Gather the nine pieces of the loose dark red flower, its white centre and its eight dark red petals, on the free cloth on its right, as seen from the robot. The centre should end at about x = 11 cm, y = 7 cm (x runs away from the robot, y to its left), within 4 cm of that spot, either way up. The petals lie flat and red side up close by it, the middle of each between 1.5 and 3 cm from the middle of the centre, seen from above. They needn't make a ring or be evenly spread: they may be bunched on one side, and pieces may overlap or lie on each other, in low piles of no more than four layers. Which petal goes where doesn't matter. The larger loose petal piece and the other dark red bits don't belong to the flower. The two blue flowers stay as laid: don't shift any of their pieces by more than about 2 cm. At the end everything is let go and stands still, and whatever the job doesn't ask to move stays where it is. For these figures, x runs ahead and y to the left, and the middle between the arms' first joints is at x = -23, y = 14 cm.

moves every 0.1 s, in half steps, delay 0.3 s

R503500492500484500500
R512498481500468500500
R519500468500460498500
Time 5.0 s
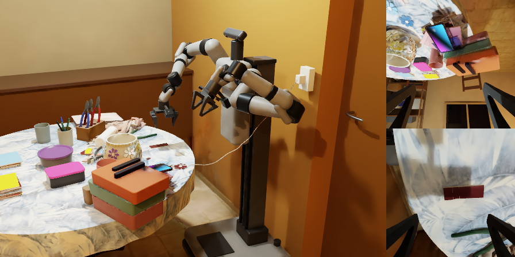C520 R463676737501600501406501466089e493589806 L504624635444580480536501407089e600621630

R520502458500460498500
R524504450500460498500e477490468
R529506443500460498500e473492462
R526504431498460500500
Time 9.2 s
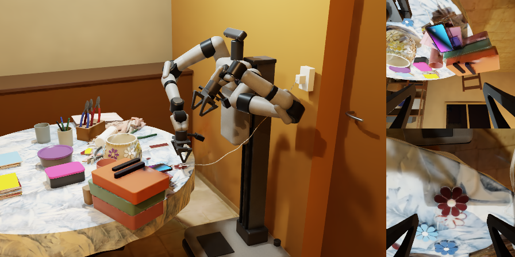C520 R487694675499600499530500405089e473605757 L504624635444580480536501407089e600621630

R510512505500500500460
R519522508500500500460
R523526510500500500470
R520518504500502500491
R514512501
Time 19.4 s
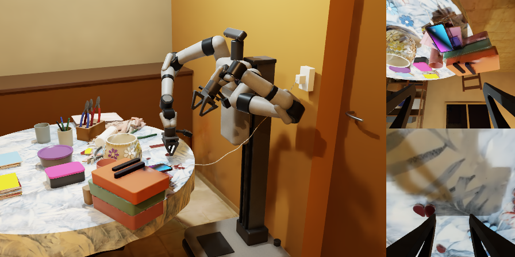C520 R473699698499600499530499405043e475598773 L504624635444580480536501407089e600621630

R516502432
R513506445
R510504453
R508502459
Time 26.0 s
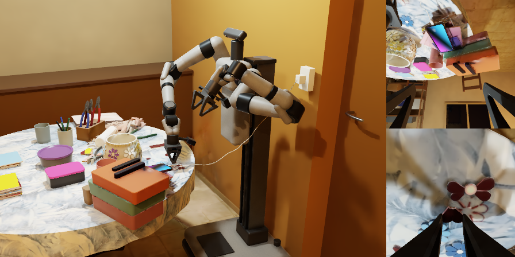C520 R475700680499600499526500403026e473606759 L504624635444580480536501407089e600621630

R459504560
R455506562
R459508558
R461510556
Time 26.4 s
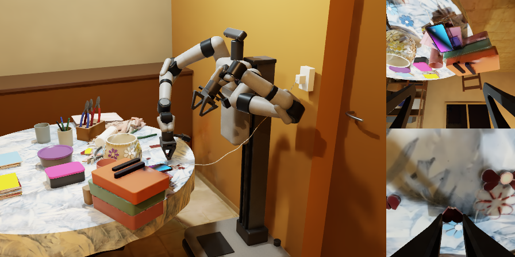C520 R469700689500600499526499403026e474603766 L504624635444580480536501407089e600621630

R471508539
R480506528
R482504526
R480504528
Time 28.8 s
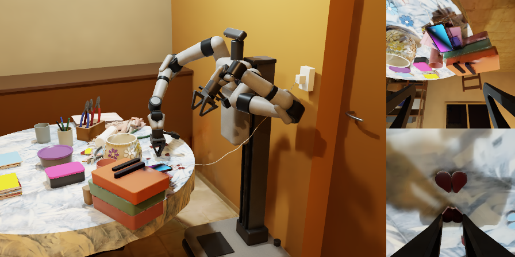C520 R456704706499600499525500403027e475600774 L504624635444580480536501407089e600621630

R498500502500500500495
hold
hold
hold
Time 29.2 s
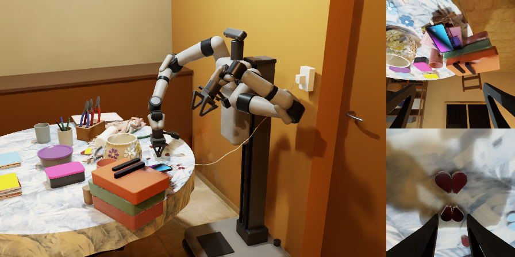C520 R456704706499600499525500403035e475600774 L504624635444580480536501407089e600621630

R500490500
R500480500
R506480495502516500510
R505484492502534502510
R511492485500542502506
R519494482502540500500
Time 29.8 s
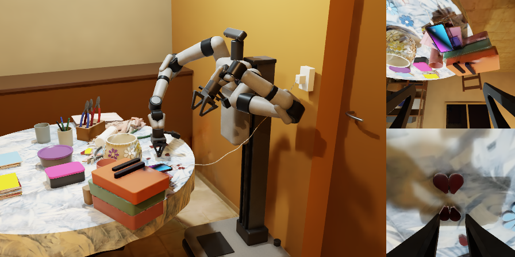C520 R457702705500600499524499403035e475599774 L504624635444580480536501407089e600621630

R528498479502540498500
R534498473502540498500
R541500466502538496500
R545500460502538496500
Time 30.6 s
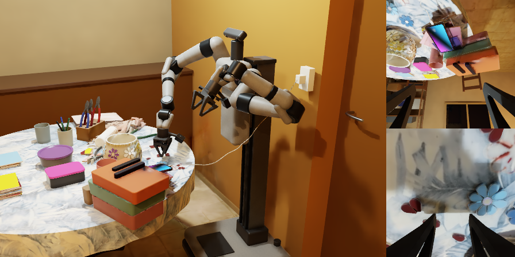C520 R464699694497600499468498405042e475604772 L504624635444580480536501407089e600621630

R550504453502538496500
R550502449500536496500
R548504452500538496500
R544506456500538498500
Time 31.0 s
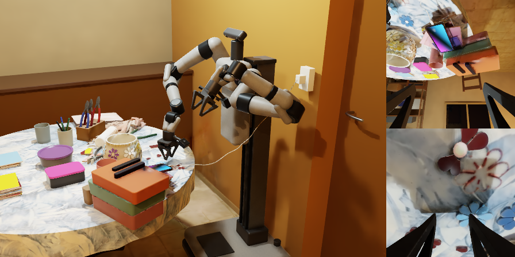C520 R472699686497600500443498418042e475611765 L504624635444580480536501407089e600621630

R528504473500522498500
R526504474500522498500
R520504476500530500500
R524504476500524498500
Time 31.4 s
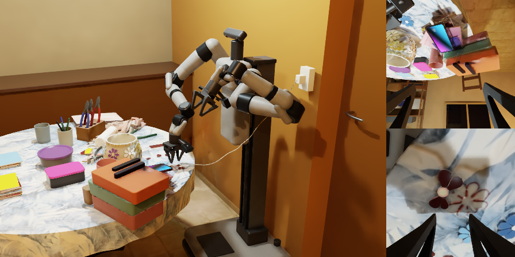C520 R480700677498600500425499434042e476620755 L504624635444580480536501407089e600621630

R524502480500522496500
R515502485500526498500
R515504487500524498500
R515504491500514498500
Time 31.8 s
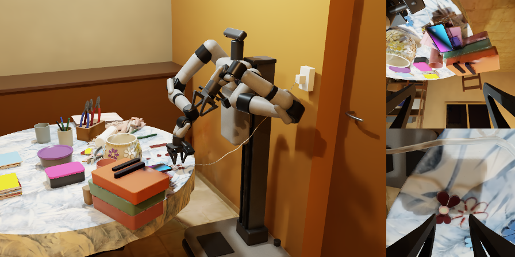C520 R483700673498600500415498447042e478625749 L504624635444580480536501407089e600621630

R509502491500520500500
R507502493502528500500
R511502493502526498500
R506502495502516500500
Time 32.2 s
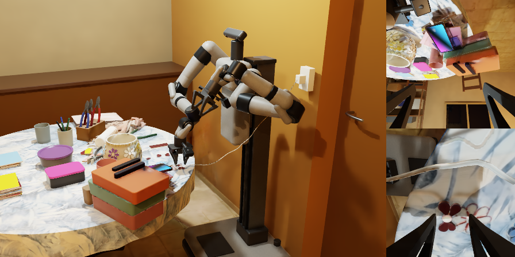C520 R485701671498600499408498460042e481630745 L504624635444580480536501407089e600621630

R495500494500508502500
R498504500
R500504502
Re496490498
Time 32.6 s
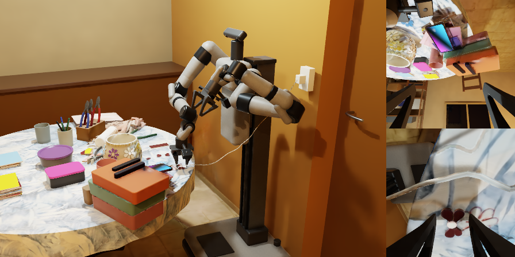C520 R487702669499600500404499473042e481629741 L504624635444580480536501407089e600621630

Re496490498
hold
R498496498
hold
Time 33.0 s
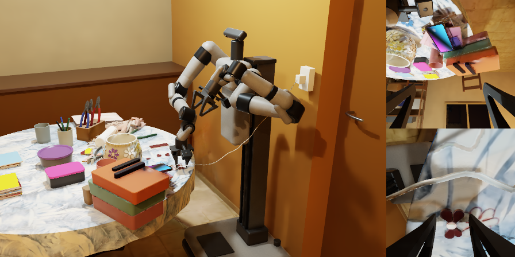C520 R487703670499600501403500474042e481629741 L504624635444580480536501407089e600621630

hold
hold
hold
hold
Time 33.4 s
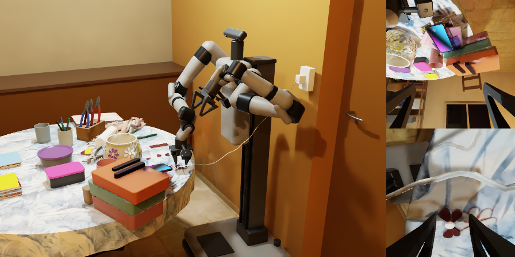C520 R486702670499600500403499474042e481629741 L504624635444580480536501407089e600621630

R502504500
R504510500
R506512499
R504514500
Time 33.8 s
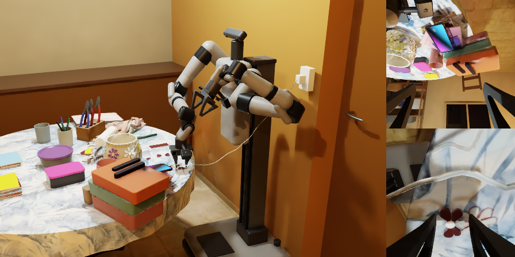C520 R486702670499600500403499474042e481628740 L504624635444580480536501407089e600621630

R504514502e498490496
R504512502e496488496
R500504502
hold
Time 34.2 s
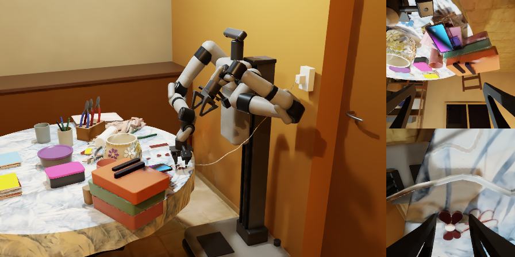C520 R487704669499600500404499474042e481628740 L504624635444580480536501407089e600621630

R500502500500498500495
R500502500500498500495
R500502502500500498492
R502502502500500498492
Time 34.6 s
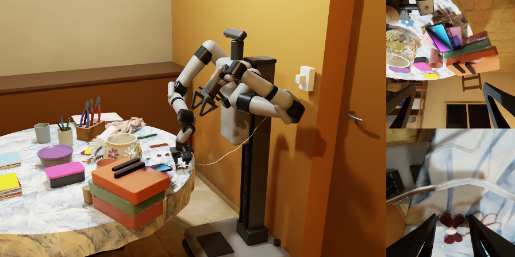C520 R487705669499600500404499473041e481627740 L504624635444580480536501407089e600621630

R502502502500500498492
R502500500500500500492
R500500500500500500492
R500500502500500500492
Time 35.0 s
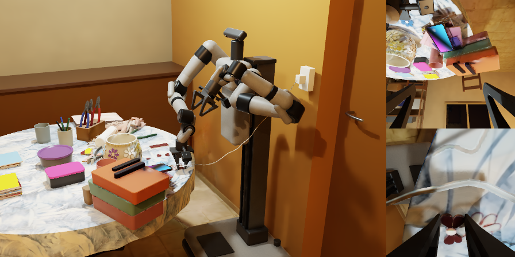C520 R487705669499600500404499473030e480627739 L504624635444580480536501407089e600621630

R500500502500500500495
R500500500500500500495
R500488500500500500506
R498478500
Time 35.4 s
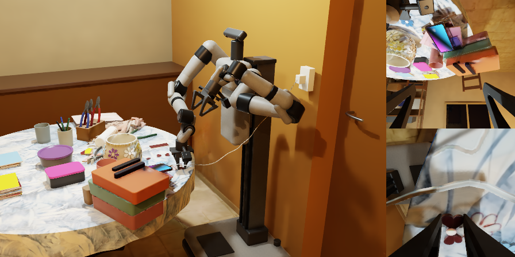C520 R487705669499600500404499473027e480627739 L504624635444580480536501407089e600621630

R498478502
R494484503
R496494504
R496496500e496488496
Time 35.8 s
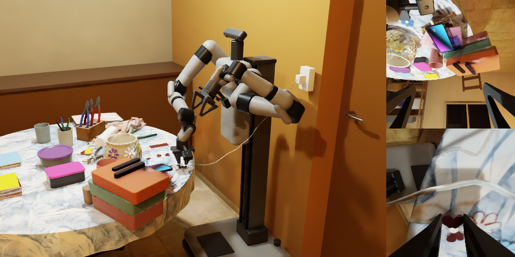C520 R488703669499600499404499472027e480626740 L504624635444580480536501407089e600621630

R496496500e496488496
R490496499
R496498498
hold
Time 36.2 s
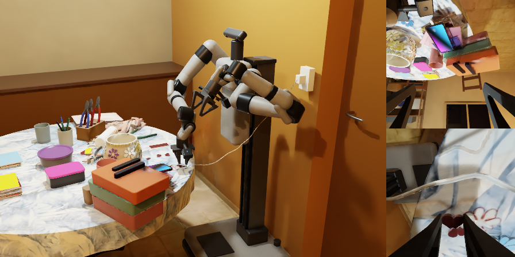C520 R488701670500600500404500473027e480625740 L504624635444580480536501407089e600621630

hold
R489498515
R479496530500496502500
R462496552502494500500
R455496562e474434546
R462494546
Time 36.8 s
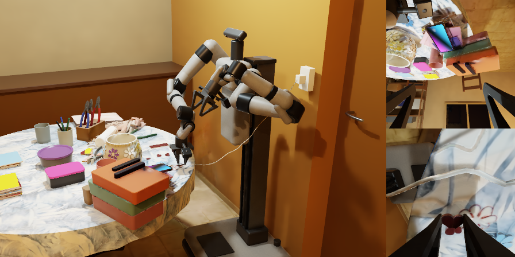C520 R486701671499600499404499472027e479623741 L504624635444580480536501407089e600621630

R462496546500498504500
R464498549
R463502559502498500500
R453504560502500502500
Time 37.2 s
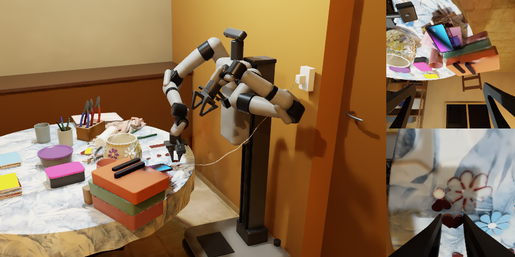C520 R479700680499600500405499470027e475614749 L504624635444580480536501407089e600621630

R461504554500496500500
R466504551
R473502537
R482500526500498500500
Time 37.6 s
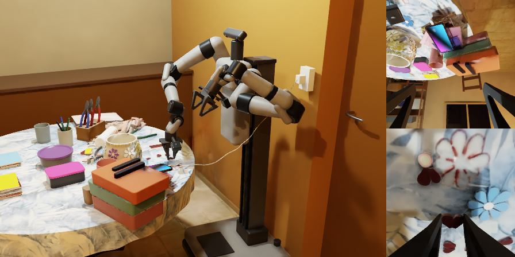C520 R473701690499600499406499467027e473607756 L504624635444580480536501407089e600621630

R486502521
R484502524
R486500521500498500500
R491502517
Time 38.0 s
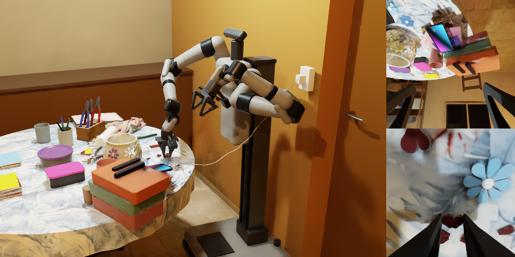C520 R468702697499600499406499465027e473603762 L504624635444580480536501407089e600621630

R491500513502498500500
R495500508500496500500
R495500508
R497504508
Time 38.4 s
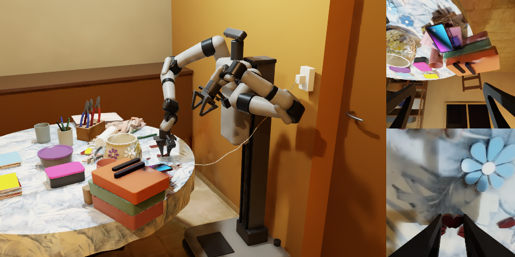C520 R466702700499600500407499464027e474601764 L504624635444580480536501407089e600621630

R498508504
R502508502
R502508502
R502506502
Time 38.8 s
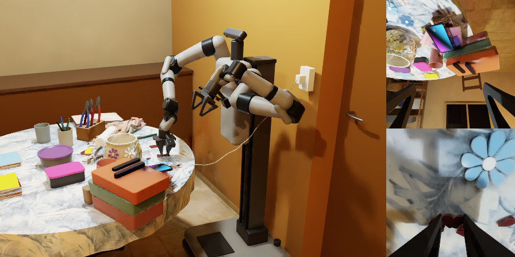C520 R465702701498600499408498462027e474600765 L504624635444580480536501407089e600621630

R502506502
R504504500
R504504500
R504504500
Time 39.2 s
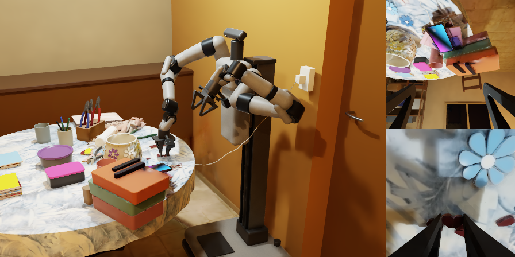C520 R464703701498600499407498462027e474600765 L504624635444580480536501407089e600621630

R504502500
R502500500502500498514
hold
hold
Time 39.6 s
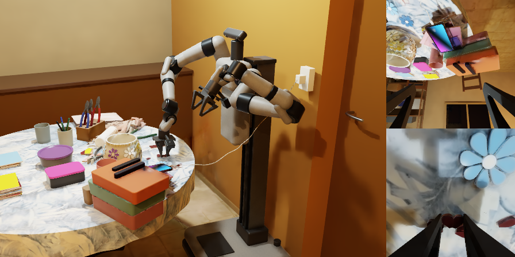C520 R464703701498600499407498462027e474601765 L504624635444580480536501407089e600621630

R498498500500500502495
R500498500500500500495
hold
hold
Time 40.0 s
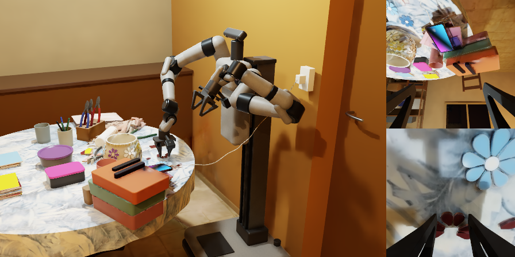C520 R465704701499600500407499462039e474601764 L504624635444580480536501407089e600621630

hold
R500492502
R500482500
R515478483500504500500
R525478468500510502500
R539484444498512502500
